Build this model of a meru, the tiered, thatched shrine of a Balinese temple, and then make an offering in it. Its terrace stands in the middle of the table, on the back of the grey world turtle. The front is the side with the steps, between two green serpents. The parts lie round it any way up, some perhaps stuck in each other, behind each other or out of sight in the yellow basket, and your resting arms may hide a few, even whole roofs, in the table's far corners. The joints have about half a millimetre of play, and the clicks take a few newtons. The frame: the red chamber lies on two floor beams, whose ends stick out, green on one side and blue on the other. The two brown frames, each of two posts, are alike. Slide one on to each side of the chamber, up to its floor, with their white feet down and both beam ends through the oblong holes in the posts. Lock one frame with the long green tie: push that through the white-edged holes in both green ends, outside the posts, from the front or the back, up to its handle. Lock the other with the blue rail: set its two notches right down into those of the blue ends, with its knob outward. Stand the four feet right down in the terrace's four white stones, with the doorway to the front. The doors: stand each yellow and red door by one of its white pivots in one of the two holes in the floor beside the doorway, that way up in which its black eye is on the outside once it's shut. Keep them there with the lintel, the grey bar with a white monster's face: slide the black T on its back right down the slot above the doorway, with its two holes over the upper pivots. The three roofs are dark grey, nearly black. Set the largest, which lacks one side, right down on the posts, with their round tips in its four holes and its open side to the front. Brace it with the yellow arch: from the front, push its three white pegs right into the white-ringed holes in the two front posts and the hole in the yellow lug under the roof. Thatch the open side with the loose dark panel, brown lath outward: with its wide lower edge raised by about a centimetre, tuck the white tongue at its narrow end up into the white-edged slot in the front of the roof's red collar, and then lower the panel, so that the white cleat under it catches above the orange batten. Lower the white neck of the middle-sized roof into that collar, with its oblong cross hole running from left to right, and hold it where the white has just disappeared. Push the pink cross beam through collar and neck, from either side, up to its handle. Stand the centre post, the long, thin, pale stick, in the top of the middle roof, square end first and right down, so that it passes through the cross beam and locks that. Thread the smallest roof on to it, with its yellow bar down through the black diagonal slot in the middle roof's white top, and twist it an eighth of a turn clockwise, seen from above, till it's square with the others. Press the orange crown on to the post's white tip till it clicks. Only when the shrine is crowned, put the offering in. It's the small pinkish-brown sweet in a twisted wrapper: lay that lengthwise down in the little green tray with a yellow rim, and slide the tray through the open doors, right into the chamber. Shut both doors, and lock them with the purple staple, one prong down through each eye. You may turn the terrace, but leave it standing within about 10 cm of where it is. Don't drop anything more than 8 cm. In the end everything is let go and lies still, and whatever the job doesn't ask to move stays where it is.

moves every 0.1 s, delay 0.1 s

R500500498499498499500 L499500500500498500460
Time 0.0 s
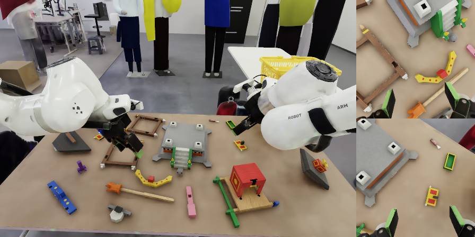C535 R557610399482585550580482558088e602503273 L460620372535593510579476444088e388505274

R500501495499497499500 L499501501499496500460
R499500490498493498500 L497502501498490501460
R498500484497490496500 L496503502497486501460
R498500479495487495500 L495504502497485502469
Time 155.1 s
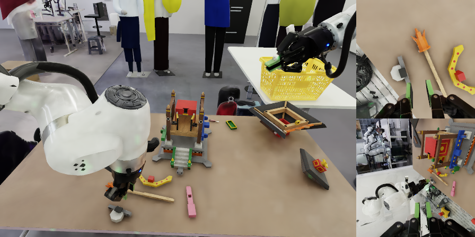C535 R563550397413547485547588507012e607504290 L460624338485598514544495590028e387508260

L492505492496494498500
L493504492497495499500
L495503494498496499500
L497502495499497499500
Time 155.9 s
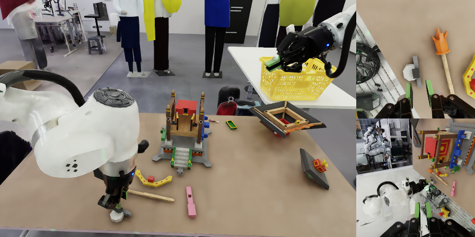C535 R563550397413547485547588507012e607504290 L456627333487599505533499594028e384508258

L499500498
hold
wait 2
L499505500
L498509500
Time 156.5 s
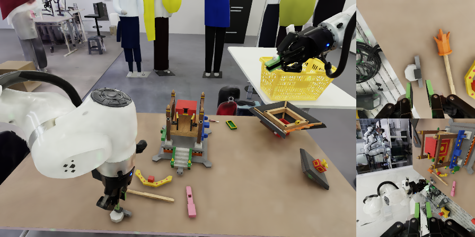C535 R563550397413547485547588507012e607504290 L456628333487599505533500594028e384508258

L498514501
L498515502
L498513502
L498510502
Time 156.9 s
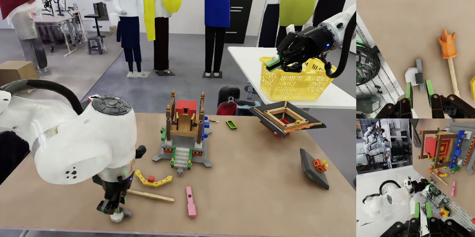C535 R563550397413547485547588507012e607504290 L455633333487599504533500594028e386508260

L498507502
L498507502
L499508502
L499508502
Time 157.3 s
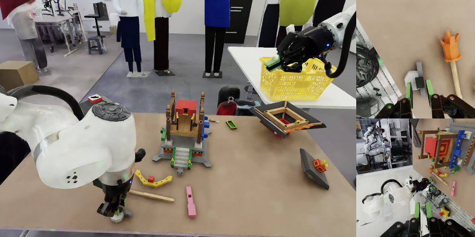C535 R563550397413547485547588507012e607504290 L454636333487599504533500594028e388507262

L499506502
L499505502
L499503501
L499502501
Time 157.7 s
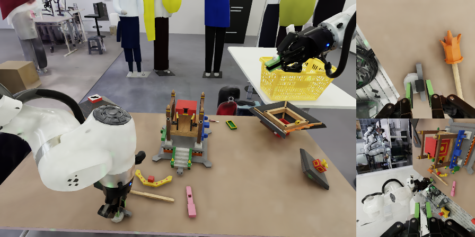C535 R563550397413547485547588507012e607504290 L454638333487599504533500594028e389506263

L499500501501500500472
L499500501501500500472
L499500501501500500474
L499500501500500500484
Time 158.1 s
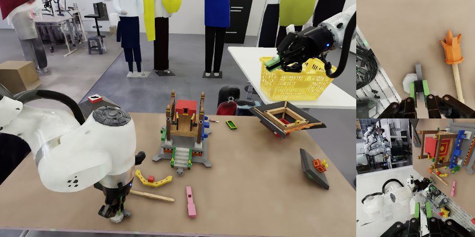C535 R563550397413547485547588507012e607504290 L454638333487599505533499594015e389506263

L500500501500500500485
L500500500500500500485
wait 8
L500498500
L500495500
L500489500
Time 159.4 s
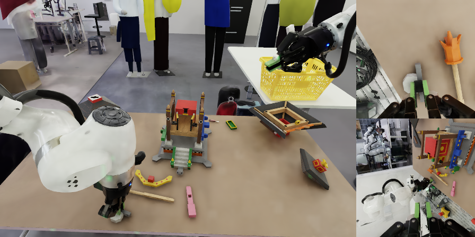C535 R563550397413547485547588507012e607504290 L454637333488599505533499595015e388507262

L500484500
L500480505497498499490
L499478511494496497490
L499479520491495494490
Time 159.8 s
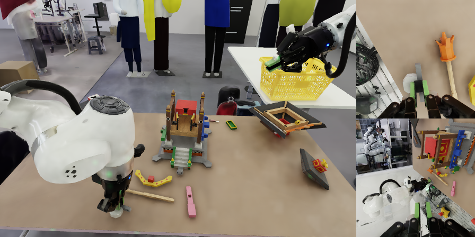C535 R563550397413547485547588507012e607504290 L454630335489599502529501596015e387507261

L499480524489494493490
R495501501502499499540 L500482528487492492490
R490502501504499498540 L501481530487492491490
R491503501503499498536 L501487520491495494490
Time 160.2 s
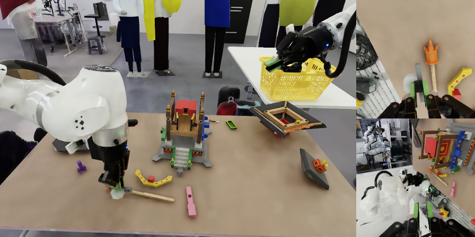C535 R561551397414548485547588510025e606504289 L454622347502599485519514597015e388506268

R483504500507498496527 L501487518491495494490
R475506501511497494517 L503483522489493493490
R476505500508498494508 L499485522491495494490
R477505500509498494500 L499487520491496495490
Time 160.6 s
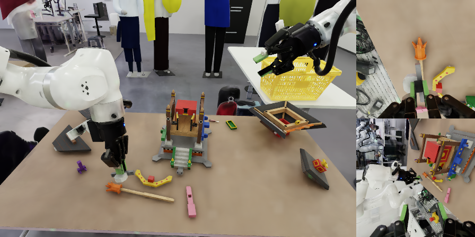C535 R552552398418556488553582521052e605504287 L454617356512596473513525596015e392504276

R476507502512497494500 L504485519490494493490
R476505500509498495500 L500486519492495494490
R476506500509498495500 L499487521492496495490
R478507503512497494500 L503485519491494493490
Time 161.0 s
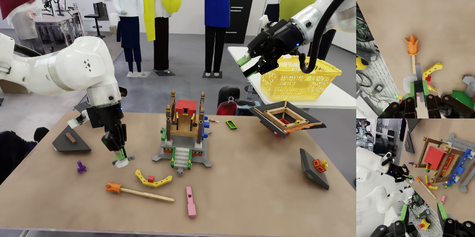C535 R544554399422562493557575534052e604503283 L455612362522591465508534594015e396504286

R473506501510497494500 L499485522491494493490
R472506500510497493500 L498486523491495494490
R476507503512497493500 L503483522490493493490
R474505501510498494500 L500484521491494493490
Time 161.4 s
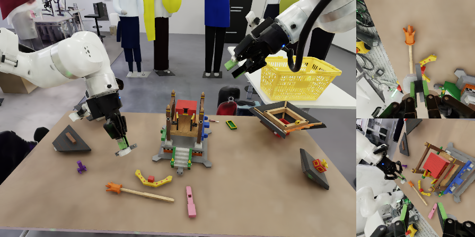C535 R533557400429570500561562549052e602503282 L455606372535583456502546589015e399505294

R472506500510497494500 L498486521491495494490
R475506503512496493500 L503484520491494493490
R474505502510498494500 L500486520492496494490
R474507501510498494500 L498486522491495493490
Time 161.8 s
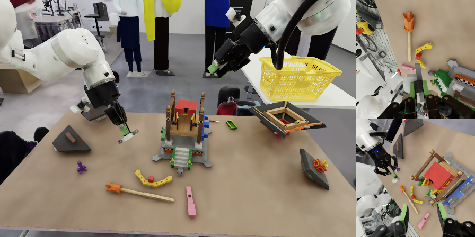C535 R520559400435575508563548561052e600503280 L455600380546573450500557582015e402508305

R476507503512497493500 L502482526489493492490
R477505501509498495500 L500484522492495494490
R475506502509498495500 L499486521492496494490
R477506505512496493500 L502482522490493493490
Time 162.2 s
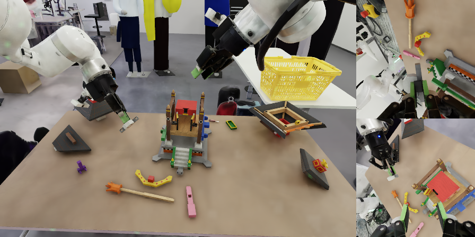C535 R512561401440578516564534569052e598503281 L456595388556562446499566575015e405512316

R473505502511497494500 L498484522491494493490
R472505502510498495500 L497487521492496494490
R475506505512497493500 L503483521491494493490
R473505502510497494500 L499485520492495494490
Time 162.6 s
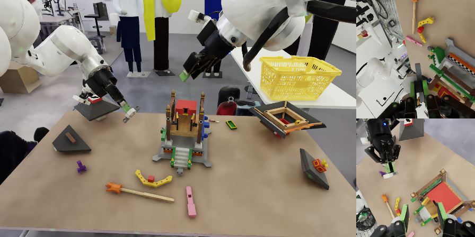C535 R500563402446580527562516577052e595503283 L456589398567549444499576565015e405517324

R472506502510498494500 L497486522492495494490
R475504506513497493500 L501481524490493493490
R473504503511497495500 L500483522492494493490
R472506502510497495500 L497488518493496494490
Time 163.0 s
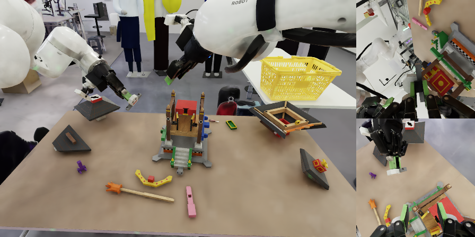C535 R487565402451579537559498581052e592504286 L455583407576535446501584555015e404523333

R474504506512497493500 L501486518493496495490
R473503502510498494500 L500487516494496495490
R473505502510498495500 L498492512496497496490
R478502505511497494500 L500493507497498497490
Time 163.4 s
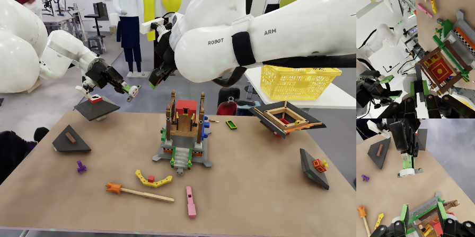C535 R479567404456577546554481582052e588506291 L455580413581526448503588548015e402527338

R475503501510498496500 L500493506497499498490
R481504503507498496500 L498497503
R486501504507498496500 L499498501
R484501501506499497500 L499497500
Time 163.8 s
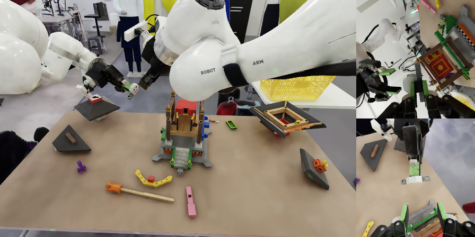C535 R470568405459574554549468581052e585507296 L455579414582523448504589546015e402528339

R487501501505499498500 L499497500
R491500502504499498500
R493501501503499499500
R493501500503500499500
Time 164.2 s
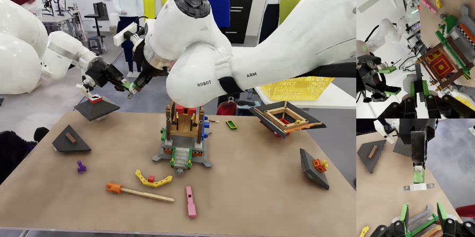C535 R466569405460572557547462580052e583509298 L455578414582523448504589546015e402528339

R492500500503499499500
R491500501503499498500
R494501501
R497500500
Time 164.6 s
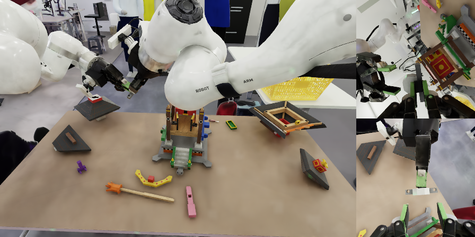C535 R463570406461571559545459579052e581509300 L455578414582523448504589546015e402528339

hold
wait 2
R498502502
R496506505501500500500
R493510508
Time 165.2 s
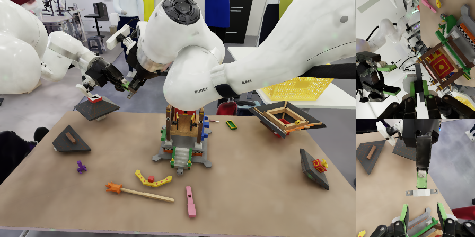C535 R462570406462570560545458579052e580510301 L455578414582523448504589546015e402528339

R492510509
R493508508
R495505506
R496505504
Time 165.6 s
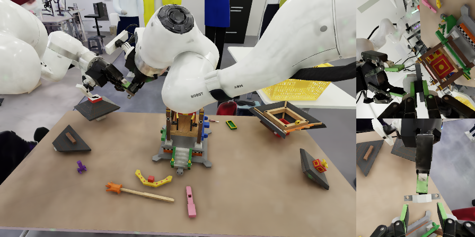C535 R460574409462570560545458578052e578512304 L455578414582523448504589546015e402528339

R496504505
R496505505
R496504504
R497503503
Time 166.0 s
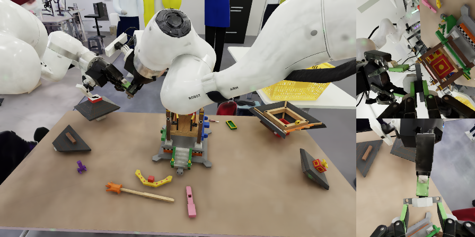C535 R459576411462570560545458578052e577513306 L455578414582523448504589546015e402528339

R497502503
R498502502
R498501501
R499500500500500500460
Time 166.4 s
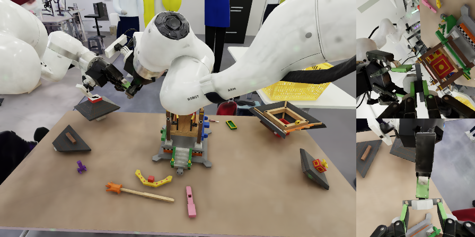C535 R459577412461570560545458578052e576514307 L455578414582523448504589546015e402528339

R499500500500500499460
R499500500500500499460
R499500500500500500462
R499500501500500500464
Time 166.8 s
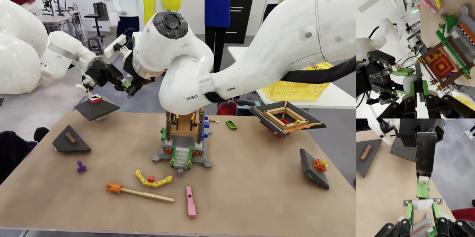C535 R458577412462570560545457578036e576514307 L455578414582523448504589546015e402528339

R499500501500500500464
R499500500501499500464
R500499500
hold
hold
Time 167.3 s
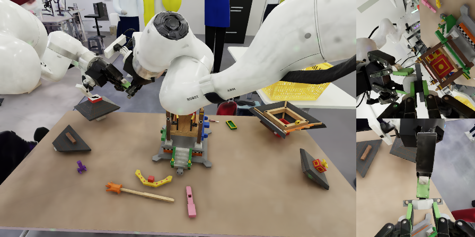C535 R458577412462570560545457578035e576514307 L455578415582523448504589546015e402528339

hold
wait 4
L500501500500500500514
L500501500500500500508
L501501500500500500508
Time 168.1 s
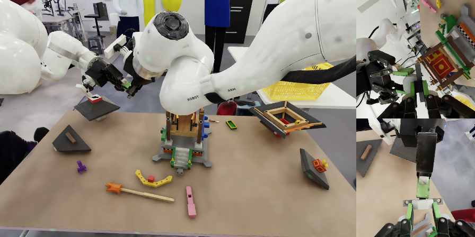C535 R458576412461570560544457578036e576514307 L455578414582523448504589545022e402528339

L500500500
hold
hold
hold
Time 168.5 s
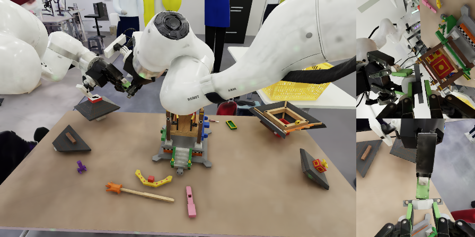C535 R458576412461570560544457578035e576514307 L455578414582523448504589546023e402528339

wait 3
L498499501
L496499502
L491497506
L487496509
L489498508
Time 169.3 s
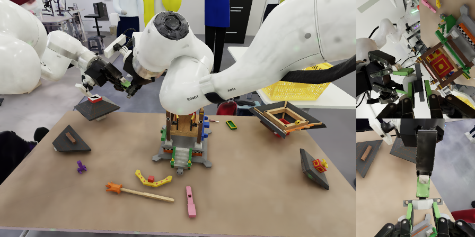C535 R458577412461570560545457578035e576514307 L453577416582523448504589546023e401529340

L491498506
L493498506
L491497507
L491498506
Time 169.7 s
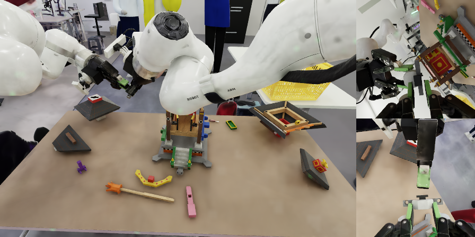C535 R458577412462570560545457578035e576514307 L450577418582523448504589546023e400531342

L495498504
L494498505
L493498506
L493498505
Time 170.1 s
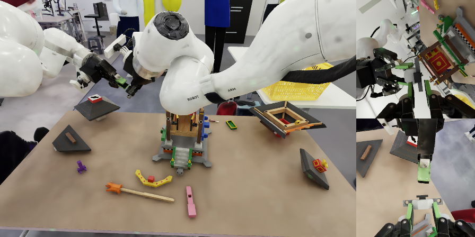C535 R458577412462570560545457578035e576514307 L448576419582523448504589546023e399532343

L496499503
L498499502
L498500502
L498500502
L498500502
L498499502
hold
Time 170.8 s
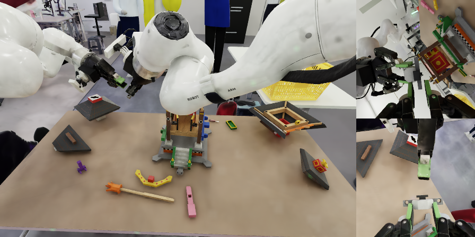C535 R458577412462570560545457578035e576514307 L447576420582523448504589546023e398533343

hold
hold
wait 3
R502496500499503501490
R505491499498505501490
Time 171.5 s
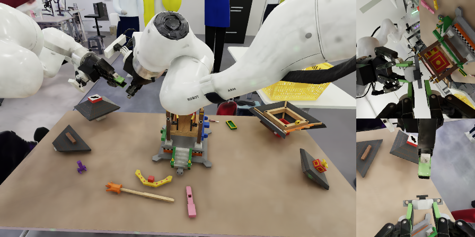C535 R459576412462570560546458578035e577513306 L447576420582523448504589546023e398533344

R512482497497509502490
R516477495496512503490
R520477495496514504490
R521480494495515504490
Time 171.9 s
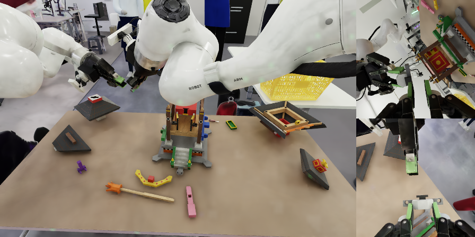C535 R464569410468572562558463573035e579511302 L447576420582523448504589546023e398533344

R520486495495515504490
R519487495495515504490
R519491495496515504490
R521493496495515504490
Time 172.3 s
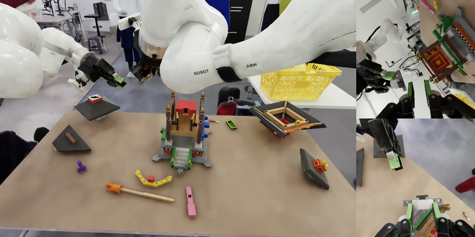C535 R474562408479575563577474558035e582508296 L447576420582523448504589546023e398533344

R521498495495515504490
R521500495495516504490
R521505494495516504490
R520507494495516504490
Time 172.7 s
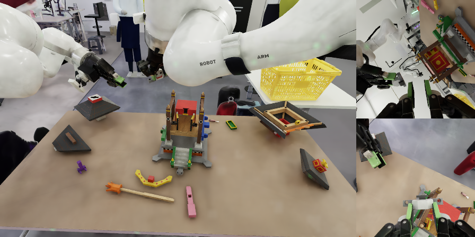C535 R483562406489579561590483539035e585507293 L447576420582523448504589546023e398533344

R521512495495515505490
R521515495496515504490
R520518495496515504490
R519519495496515504490
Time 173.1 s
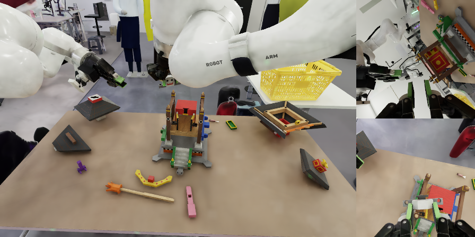C535 R491567403496582557597490521035e586506291 L447576420582523448504589546023e398533344

R519522496496514504490
R518523497496513504490
R512517497497509503490
R508514498498506502490
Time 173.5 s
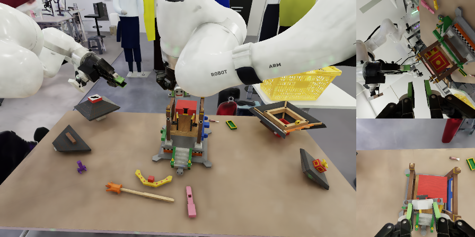C535 R499577401503586551600496501035e587506291 L447576420582523448504589546023e398533344

R508512499498506502490
R508513499498505501490
R505509500499504501490
R503508500499504501490
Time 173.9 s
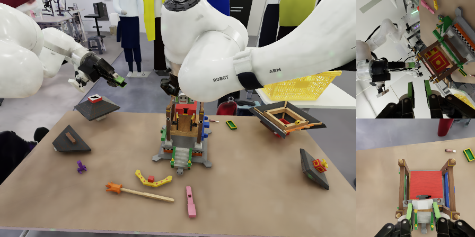C535 R502582400505587549600498493035e587506291 L447576420582523448504589546023e398533344

R502506500
R502506501500502501490
R502506501
R503507501500502501490
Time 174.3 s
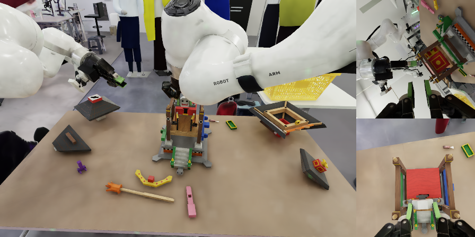C535 R503585400506588548599499490035e587506291 L447576420582523448504589546023e398533344

R503505501
R501502501
hold
hold
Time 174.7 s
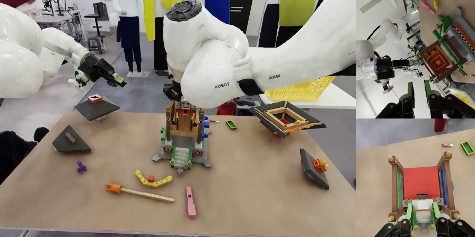C535 R504586400506588547599499488035e587506291 L447576420582523448504589546023e398533344

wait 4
R500501500
R500502500499501500490
R500504500
R499505500
